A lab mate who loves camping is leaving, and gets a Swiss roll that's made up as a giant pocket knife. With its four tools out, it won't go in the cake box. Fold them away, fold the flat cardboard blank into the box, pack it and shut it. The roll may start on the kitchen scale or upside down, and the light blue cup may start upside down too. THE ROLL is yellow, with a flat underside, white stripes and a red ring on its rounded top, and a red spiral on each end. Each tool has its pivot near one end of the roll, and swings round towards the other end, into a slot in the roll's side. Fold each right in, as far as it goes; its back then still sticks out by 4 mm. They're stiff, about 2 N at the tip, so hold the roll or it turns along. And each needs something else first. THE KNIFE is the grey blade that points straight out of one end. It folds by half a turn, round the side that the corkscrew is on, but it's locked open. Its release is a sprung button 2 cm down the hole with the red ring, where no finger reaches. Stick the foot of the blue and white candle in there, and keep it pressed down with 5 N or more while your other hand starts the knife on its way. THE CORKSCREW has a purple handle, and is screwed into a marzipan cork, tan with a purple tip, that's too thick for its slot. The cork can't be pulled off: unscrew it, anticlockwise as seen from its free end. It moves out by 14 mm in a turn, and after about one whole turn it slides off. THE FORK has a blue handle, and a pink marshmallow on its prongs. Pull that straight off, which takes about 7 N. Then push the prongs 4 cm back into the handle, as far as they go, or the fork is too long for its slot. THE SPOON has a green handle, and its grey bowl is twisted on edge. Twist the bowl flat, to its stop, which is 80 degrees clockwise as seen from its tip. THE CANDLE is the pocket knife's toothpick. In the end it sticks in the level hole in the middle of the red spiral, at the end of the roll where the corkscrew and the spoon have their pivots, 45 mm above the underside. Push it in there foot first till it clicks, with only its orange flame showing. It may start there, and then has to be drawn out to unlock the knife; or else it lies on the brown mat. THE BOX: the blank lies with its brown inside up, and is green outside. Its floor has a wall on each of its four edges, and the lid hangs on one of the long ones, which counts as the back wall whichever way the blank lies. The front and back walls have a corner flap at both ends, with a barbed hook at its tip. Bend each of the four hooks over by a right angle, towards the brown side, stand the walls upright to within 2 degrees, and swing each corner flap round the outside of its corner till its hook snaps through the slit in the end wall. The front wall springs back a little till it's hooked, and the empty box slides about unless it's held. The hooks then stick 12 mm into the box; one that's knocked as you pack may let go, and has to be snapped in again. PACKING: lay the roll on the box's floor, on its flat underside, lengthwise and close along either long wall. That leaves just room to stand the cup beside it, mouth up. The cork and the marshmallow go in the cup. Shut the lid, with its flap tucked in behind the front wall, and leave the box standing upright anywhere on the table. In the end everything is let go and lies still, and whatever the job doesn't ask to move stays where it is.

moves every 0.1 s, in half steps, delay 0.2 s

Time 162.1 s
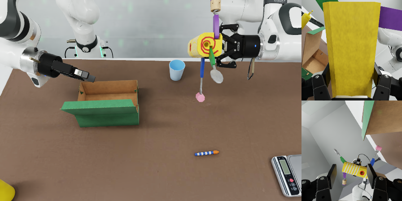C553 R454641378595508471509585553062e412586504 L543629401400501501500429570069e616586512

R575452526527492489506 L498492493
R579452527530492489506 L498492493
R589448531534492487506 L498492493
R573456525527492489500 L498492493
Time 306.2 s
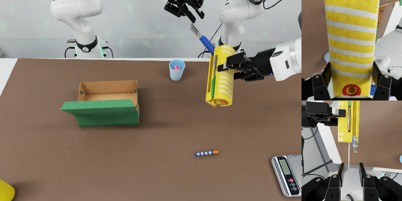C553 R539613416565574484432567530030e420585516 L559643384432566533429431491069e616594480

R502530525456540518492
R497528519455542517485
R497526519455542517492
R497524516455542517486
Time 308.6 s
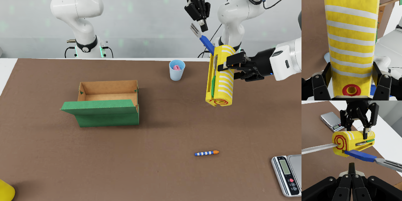C553 R546625416531564429433462436000e424586522 L559643384432566533429430492069e616594480

R517512483
R516510487
R515506494
R514502499
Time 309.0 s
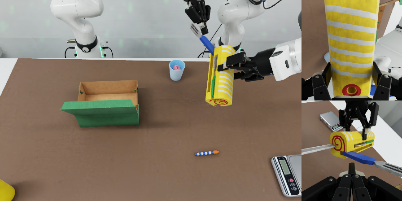C553 R546627413531564429433461436000e425586520 L559643384432566533429430492069e616594480

R514500502
R513500503
R512500502
R512502502
R512502502
R512502502
R512502502
R510502501
R510502501
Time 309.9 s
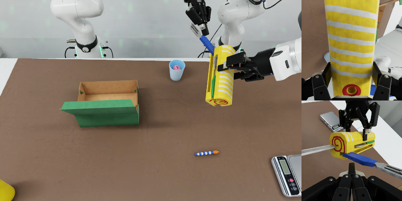C553 R546627413531564430434462436000e425586519 L559643384432566533429430492069e616594480

R506502500
R503502500
hold
hold
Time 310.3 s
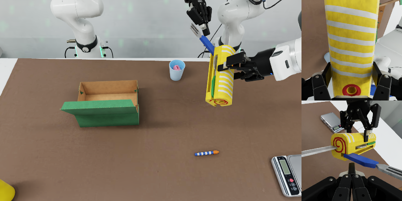C553 R547627413532563430434462435000e425586518 L559643385432566533429430492069e616594480

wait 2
R499502486499500502500
R495502472500502503500
R492504462502504504500
R492502457503504505500
R490504455506500502500
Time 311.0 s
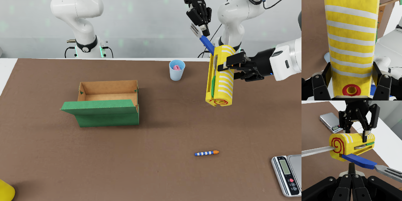C553 R547627411532563429434461436000e425586518 L559643385432566533429430492069e616594480

R489504454507496501500
R483506449510492501500 L497500503
R481510445511490499500 L495500506
R484514445514486496500 L495500506
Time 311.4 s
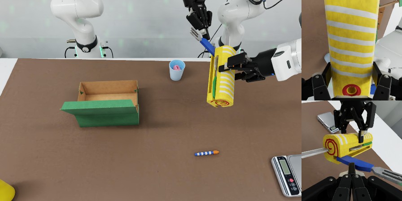C553 R546627406531564430434462436000e426587513 L560643384432566532429430492069e616594480

R490518447517486496500 L496500505
R496522452518484494500 L496500505
R502526454518484494500 L496500505
R508530460519484493500 L496500505
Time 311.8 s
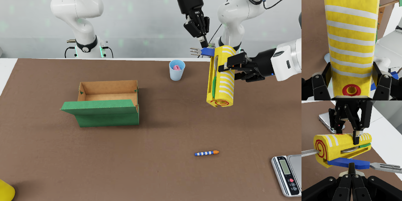C553 R544629399536566434437466431000e425587509 L560643384432566532429430492069e616594480

R512534461518484491500 L496500505
R518536466519484493500 L497500503
R523538470521484491500 L497498503
R528540476521482491500 L497498503
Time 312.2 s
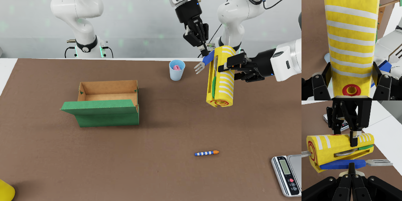C553 R545633393542570442440473425000e425588503 L559644384432566532429430492069e616594480

R532542480522482490500 L497496503
R536542486522482490500 L497496500
R540544492522482490500 L497494500
R543540502518484491500 L497494500
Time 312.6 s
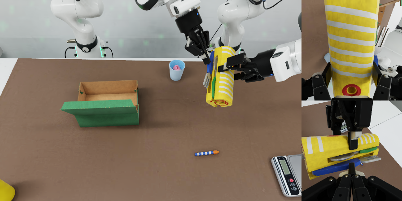C553 R547637389547572450443481420000e426589496 L559644384432566533429430492069e616594480

R543538510515486492500 L497494500
R546536517512488492500 L494492500
R549540526512488492500 L492488501
R543536526511488493500 L486486501
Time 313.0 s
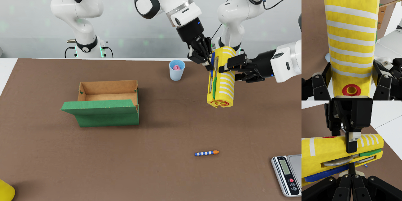C553 R549641386551573455446487417000e426591490 L561645384432566533428431491069e616594480

R539534528509490495500 L482484500
R536530528509490495500 L479480500
R535528527510490498500 L477480502
R520514522508490499500 L476480501
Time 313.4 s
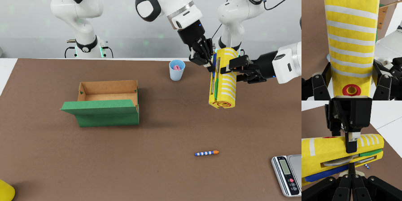C553 R551642386553573456446489416000e426592488 L562646384432566533428431491069e617594480

R503498518507492501500 L476480501
R488484514505492504500 L476478501
R474470509503494505500 L479480500
R477464518503494505500 L483480499
R485460527503496505500 L490484497
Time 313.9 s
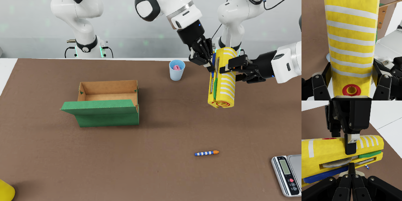C553 R550641385553573457447489416000e426592488 L561646385432566533428431492069e617594480

R496468536503496505500 L494488495
R505476541505496504500 L498490493
R510494537504496501500 L498490493
R514508533506496500500 L498490493
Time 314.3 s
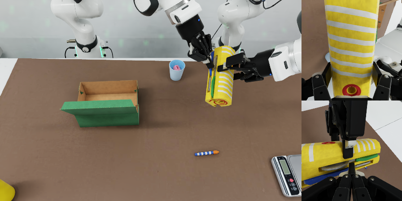C553 R549637385553573457448488416000e426591489 L559645385433566533429430493069e616594481

R510510529506498500500 L498490493
R514518527506498500500 L498490493
R518522528507498498500 L498490493
R522526529507498498500 L497492495
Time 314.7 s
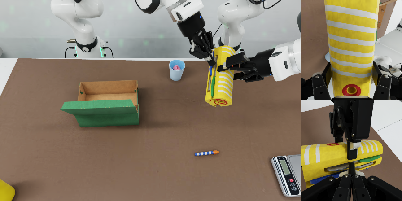C553 R550636387553573457449488415000e426591490 L559645385432566533429430493069e616594481

R521526528507498498500 L497494495
R522528526506498500500 L497498495
R522530524506498500500 L497500497
R526532525506496500500 L495500496
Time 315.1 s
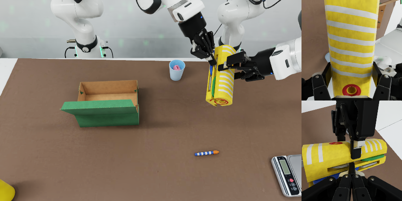C553 R551637387553573458448489415000e426591490 L560644385433566533428430493069e616594481

R526536525506496500500 L494500498
R523534525506496500500 L491500498
R523534525504496501500 L490500497
R522534526504496501500 L488498498
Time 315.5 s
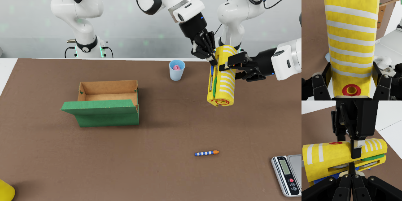C553 R552637387554573458448490415000e426592489 L561644385432566533428431493069e616594481

R519534527506496502500 L488498498
R519534527506496502500 L487498500
R519534527506496502500 L487498500
R519534527506496502500 L487498500
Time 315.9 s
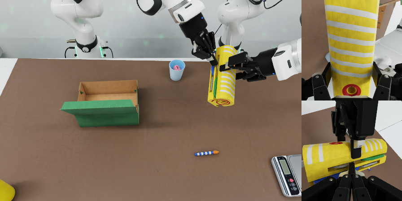C553 R552637387554573458448490415000e426592489 L561644385432566532428431492069e616594481

R519534527506496502500 L487498500
R519534527506496502500 L487498500
R519534527506496502500 L487498500
R505516522505496507500 L487498500
R491496516505496509500 L487498500
R475472523504496511500 L487498500
R460448529504496511500 L488498498
R463452529501496508500 L494502498
R454442542502496507500 L504508495
R449438554500496506500 L512510495
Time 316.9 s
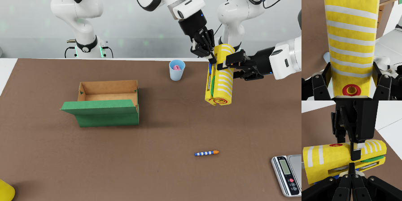C553 R550633387552574459448489415000e426591490 L558642385432565533429430492069e616594481

R455448554503496505500 L516512493
R433476551507498511500 L516512493520478488490
R418508548511498517500 L516512493542456478490
R400532544515498520500 L516512493557440470490
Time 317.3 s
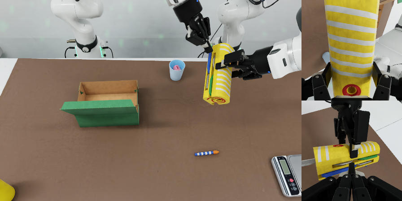C553 R545624390552575459449489415000e425589497 L557642385432565533429430491069e616594480

R392540542516500521500 L516512493565434466490
R387540544516500521500 L516512493566432464490
R389536548516500521500 L517512496568432466490
R392534550517498520500 L517512496568432466490
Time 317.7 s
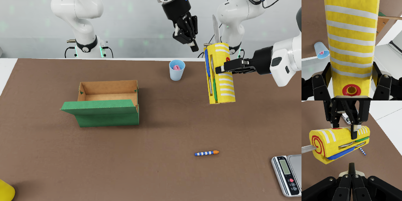C553 R533627393545582464449490414000e424587504 L557642385432565533428449453069e615594480

R394532552517498520500 L518512497569432464490
R395532553517498520500 L518512497569432464490
R395532553519498518500 L518512497569432464490
R397532554519498518500 L520512498569430464490
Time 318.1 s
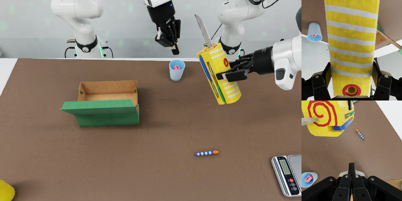C553 R519633395534589470449491414000e423586509 L557642385432566533446485417069e615594480

R400532554518496515500 L520510498571432465490
R401532555518496515500 L516534503544450466490
R401530555518496515500 L512558507518472466490
R401530555518496515500 L508582512497488463490
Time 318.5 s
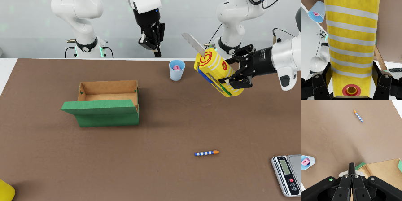C553 R504638398524595478449493414000e422586513 L557642384432566532478524405069e615594480

R430518549514496509500 L507606516486496457490
R457510542509496505500 L509616523480498452490
R479502537504494501500 L515600526482500456490
R490500536503494500500 L517600527480500455490
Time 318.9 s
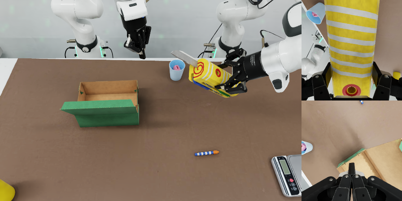C553 R492642401516598485448495415000e421586515 L553651384439574530490530405069e612593482

R492498535501494498500 L522602526479500454490
R492498535501494498500 L526594522481500458490
R492498535501494498500 L525598523479502456490
R493498533501494498500 L525602523477504452490
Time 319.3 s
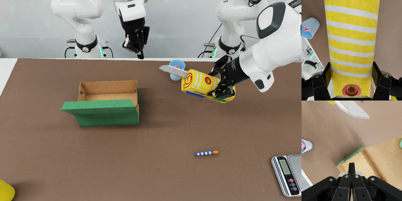C553 R491643401515598486448496415000e421586515 L550663386453585524495524403069e609591486

R493498533501494498500 L527590520479504456490
R494496529503496497500 L523592522478504455490
R497496526503496497500 L524594521476506454490
R498496524504496495500 L528584516478506458490
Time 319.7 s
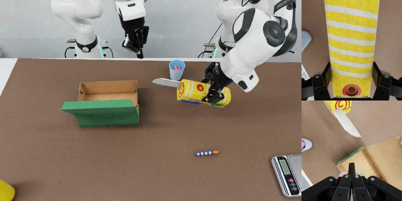C553 R490643402515598485449495414000e421586516 L548676389469593518499518402069e606591489

R498496524504496495500 L526588516479506459490
R499496523504496495500 L527592515479508459490
R499496523504496495500 L529580509483508465490
R501496524504496495500 L526580503486508473490
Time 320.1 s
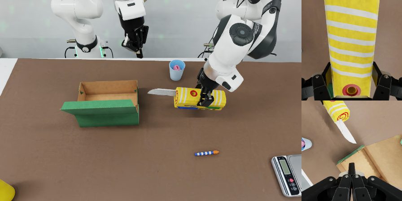C553 R490643403514598485449495414000e421586517 L546688391486598511502511401069e604590490

R501496524504496495500 L525580498490508481490
R501496524504496495500 L529584490490508487490
R501496524504496495500 L529588490493510489490
R501496524504496495500 L528576492493510489490
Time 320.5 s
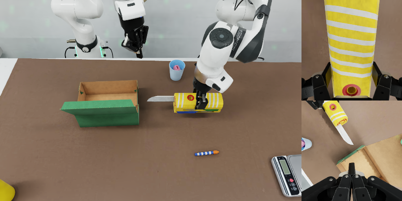C553 R490643403514598485449495414000e421586517 L546698393495600507504507400069e603591488

R499494520 L528564492495510491490
R498496514 L525550492492510491490
R501498508 L525542492492510491490
R503500505 L526540493492510491490
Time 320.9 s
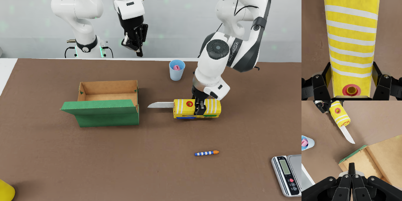C553 R490642405516598487450497413000e421586518 L546708393496600507504507400069e603593484

R503502503 L528540495492510491490
R503502503 L526534493492512491490
R503502503 L526526493493512489490
R503502503 L526520493495512491490
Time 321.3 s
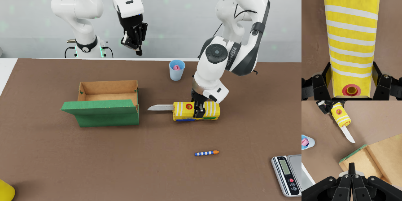C553 R489642405516598487450496413000e421586519 L546712393495600506504507400069e603593482

R504500501 L526520493495512491490
R504500501 L526518493494510492519
R504500501 L526518493494510492519
R504500501 L526518493494510492519
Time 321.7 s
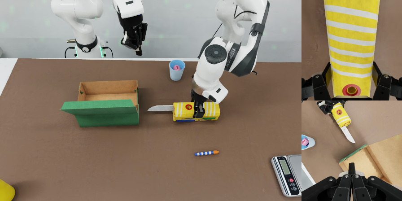C553 R489642405516598487450497413000e421586519 L546712393496600506504506400069e603593482

R504500501 L527520496495512491514
L528520498495512491500
L523520501496510492500
L520520501498510493500
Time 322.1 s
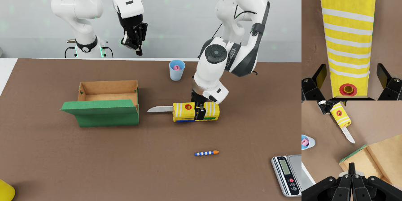C553 R490642405516598487450497413000e421586519 L547712392497600505504505400088e603593482

L519520503498510493500
L519520503498510493500
L519520503498510493500
L520520501498510493500
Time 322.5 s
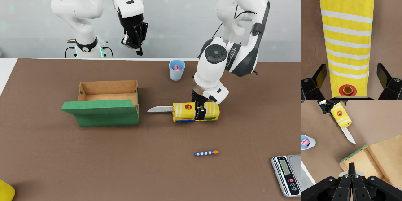C553 R490642406516598487450497413000e421586519 L547712392497600505504505400088e603593482

L520520501498510493500
L516516503498508496500
L513514500498508496500
L511494499498508496500
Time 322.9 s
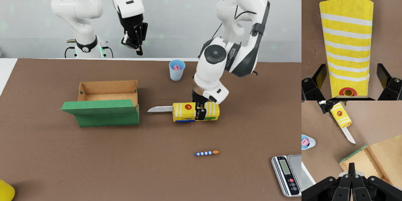C553 R490642406516598487450497413000e421586519 L548713392498600505503505400088e603593482

L511474499498506496500
L511454499498506496500
L513438500498506496500
L516418506500506497500
L515404510500506497500
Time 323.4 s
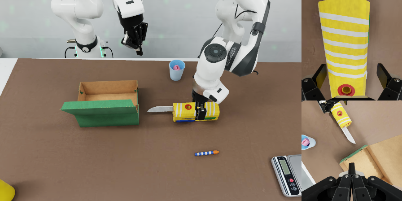C553 R490642406516598487450497413000e421586519 L548710391498600504503504400088e603593483

L512402513501508498500
L516434487501506514493
L519470459501504530493
L523498460501502527493
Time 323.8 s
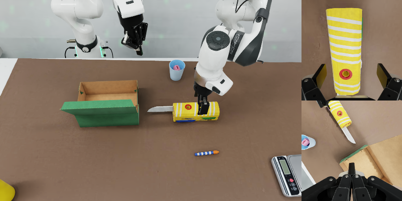C553 R490642406516598487450497413000e421586519 L548698390499600502503502400087e603591487

L529518441500502531492
L522526427499500538493
L512524442499502533493
L514526431499502536500
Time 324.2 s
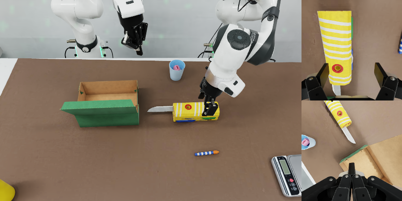C553 R490642406516598487450497413000e421586519 L551694383485599501505501400077e605591488

L512524421498500540500
L507518435496502533500
L513520425496500536500
L513520417495500540500
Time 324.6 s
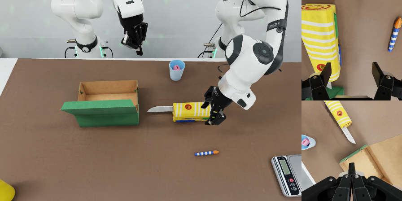C553 R490642406516598487450497413000e421586519 L553697374468595499507502400073e607593482

L508516434496502533500
L515520423493500536500
L512520414494500542500
L508514431493500533500
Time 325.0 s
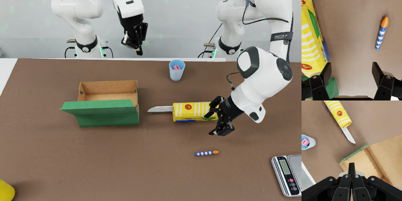C553 R490642406516598487450497413000e421586519 L555699365452588497509502400073e610597475

L512524427493500536500
L508530428493500536500
L503526440494502532500
L503534456495502525500
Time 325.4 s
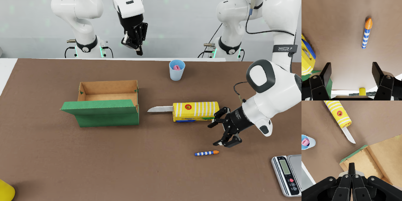C553 R490642406516598487450497413000e421586519 L557702355439579494512501401073e614602467

L500536472496504517500e533538460
L496532483495504512500
L496520489495504509500
L499518489494504508500
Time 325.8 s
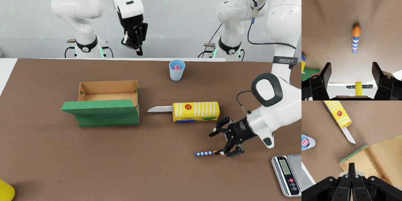C553 R490642405517598487450497413000e421586519 L558708350432573493513502401073e617607460

L503516490493504505500
L503516490493504505500
L503518490493502505500
L503520490493502505500
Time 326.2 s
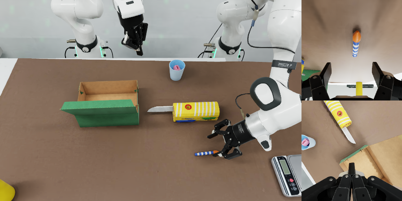C553 R490642405517598487450497413000e421586519 L557711349431572494512503401073e618609458

L503520490493502505500
L503516490493502505500
L503510490493502505500
L502504491493502505500
